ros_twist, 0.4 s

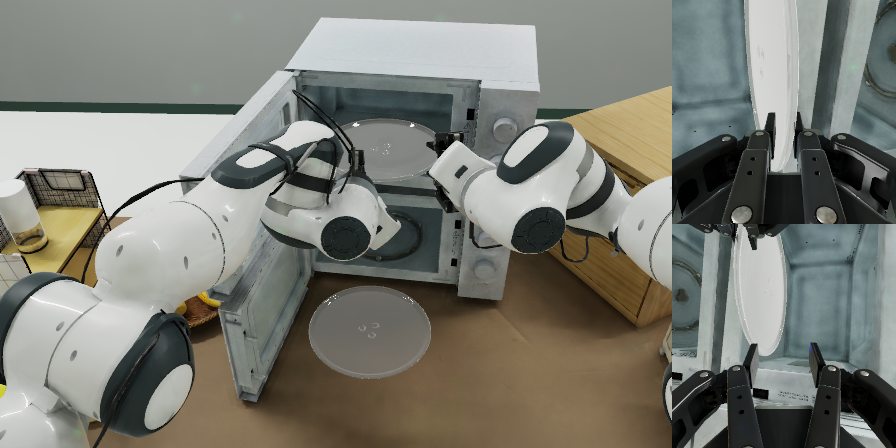R 665 -65 391, 90 36 -25, 26 4 97, 50. L 721 75 320, 95 2 -30, -30 0 -95, 17. Camera -266 -16 967, 78 11 -61, 11 -99 -4

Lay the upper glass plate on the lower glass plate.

right_twist: {linear: {x: 0.013, y: 0.016, z: -0.010}, angular: {x: 0.00, y: 0.00, z: 0.00}}
right_gripper: {position: 0.058}
left_twist: {linear: {x: 0.001, y: -0.001, z: 0.063}, angular: {x: -0.04, y: -0.07, z: -0.01}}
left_gripper: {position: 0.000}
